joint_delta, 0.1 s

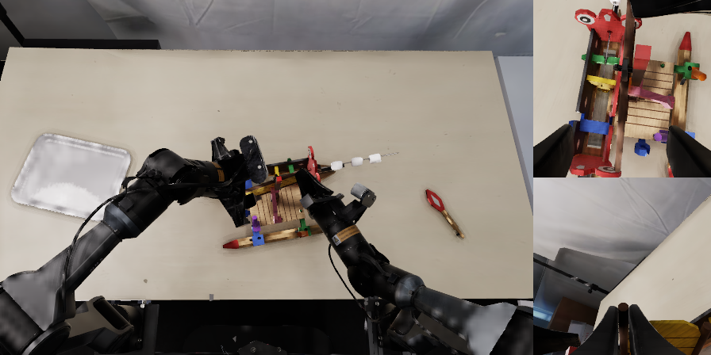R joints 51 75 -17 29 -49 45, 270 -86 221, 87 49 -11, 17 -49 -86, 6. L joints -41 85 -71 -14 51 39, 255 21 226, 25 -46 -85, -95 -30 -12, 60. Camera 7 2 933, 34 -2 -94, 0 -100 2

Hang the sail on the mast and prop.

R501501500504494495494 L500500500500500500501
